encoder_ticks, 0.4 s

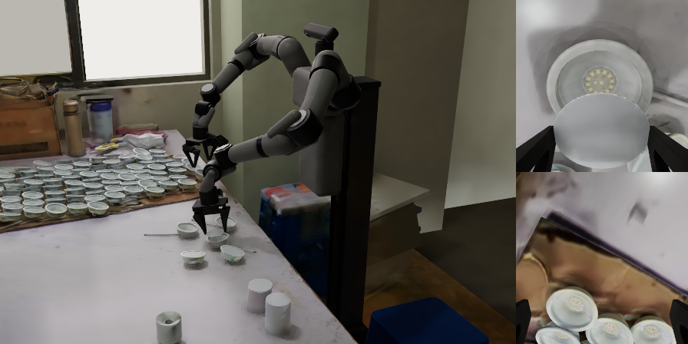R joints -60 82 -76 -119 -22 -7 -60, 329 -275 154, 0 0 -100, 79 61 0, 90. L joints -53 38 -77 -100 -25 30 -75, 396 114 62, -12 13 -99, -88 45 16, 60. Camera 845 1693 849, -33 -88 -34, -94 35 0
1368,2985,1180,693,1793,1973,1364,90,1443,2484,1174,914,1769,2386,1198,60

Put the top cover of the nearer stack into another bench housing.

1368,2985,1180,693,1793,1973,1364,90,1448,2478,1167,914,1761,2400,1207,59
